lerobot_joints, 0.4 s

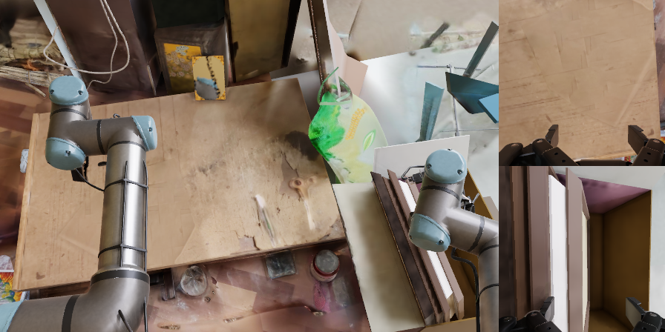R joints 57 -92 113 -118 -107 -213, 436 -480 216, -5 -32 -95, -1 -95 32, 88. L joints 87 -54 56 -93 -80 -82, 756 400 236, 2 18 -98, -98 18 1, 87. Camera 69 74 1231, 52 -9 -85, -17 -99 0
{"right_j1.pos": 56.8, "right_j2.pos": -91.8, "right_j3.pos": 112.7, "right_j4.pos": -118.4, "right_j5.pos": -107.0, "right_j6.pos": -213.2, "right_grip.pos": 100, "left_j1.pos": 87.1, "left_j2.pos": -53.7, "left_j3.pos": 56.2, "left_j4.pos": -93.4, "left_j5.pos": -79.9, "left_j6.pos": -82.1, "left_grip.pos": 100}

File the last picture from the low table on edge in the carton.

{"right_j1.pos": 56.8, "right_j2.pos": -94.1, "right_j3.pos": 106.0, "right_j4.pos": -108.7, "right_j5.pos": -107.1, "right_j6.pos": -213.2, "right_grip.pos": 100, "left_j1.pos": 87.1, "left_j2.pos": -53.7, "left_j3.pos": 56.2, "left_j4.pos": -93.4, "left_j5.pos": -79.9, "left_j6.pos": -82.1, "left_grip.pos": 100}
